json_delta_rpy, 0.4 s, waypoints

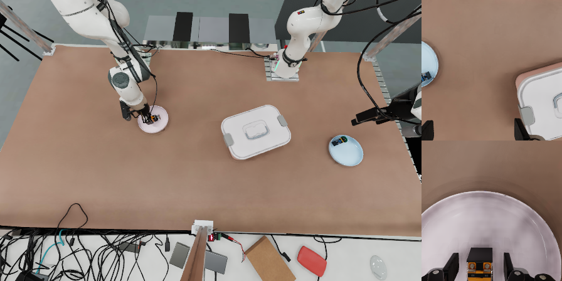R 390 -345 32, 0 0 -100, -94 -35 1, 54. L 577 567 409, -8 -5 -100, 9 -100 4, 89. Camera 835 27 933, -33 0 -95, -2 100 0

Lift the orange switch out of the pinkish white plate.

{"right": {"position": {"x": 0.0, "y": 0.1, "z": 0.0}, "rotation": {"roll": 0.0, "pitch": -0.1, "yaw": 0.0}, "grip": 0.00}}
